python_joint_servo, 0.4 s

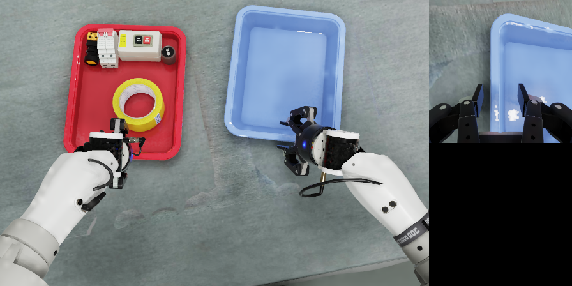R joints -30 -21 35 -76 85 -41 42, 472 -161 73, 45 29 -84, 88 -28 37, 48. L joints -65 22 -90 -55 -72 -46 -30, 499 177 67, 25 -6 -97, 94 -22 26, 42. Camera 191 43 1159, 26 -5 -96, -19 -98 0
right.servo_j([-0.518, -0.360, 0.619, -1.334, 1.478, -0.713, 0.734])
right.gripper.move(0.048)
left.servo_j([-1.134, 0.375, -1.573, -0.966, -1.248, -0.796, -0.521])
left.gripper.move(0.042)

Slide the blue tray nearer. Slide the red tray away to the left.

right.servo_j([-0.525, -0.352, 0.634, -1.294, 1.507, -0.701, 0.696])
right.gripper.move(0.046)
left.servo_j([-1.126, 0.354, -1.586, -0.920, -1.270, -0.784, -0.485])
